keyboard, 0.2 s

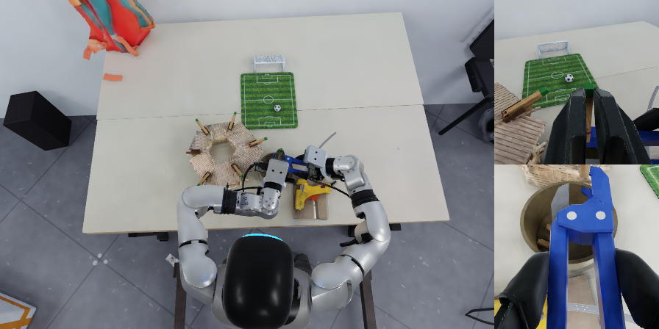R 152 919 309, -79 59 19, 24 -1 97, 46. L 92 824 316, 23 17 96, 97 3 -24, 6. Camera 998, 0 95 32, 100 0 0

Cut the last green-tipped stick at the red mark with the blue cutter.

R> x2 L> f1 x6
